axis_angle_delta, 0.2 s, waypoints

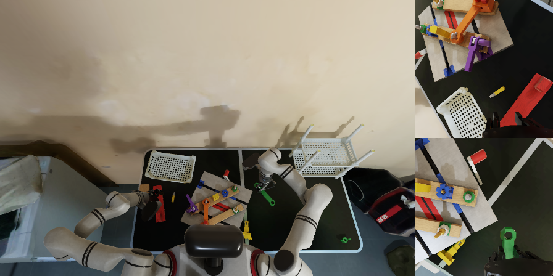R 348 -253 179, -9 -7 -99, 63 -78 0, 21. L 322 268 151, 32 -30 -90, -64 63 -44, 34. Camera -12 21 1329, 50 0 -87, 0 -100 0

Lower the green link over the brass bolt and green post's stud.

right position: 0.0 3.5 1.0; rotation: 0.01 0.09 -1.00 6.0; gripper: 0.0
left position: 0.0 0.0 0.0; gripper: 3.4
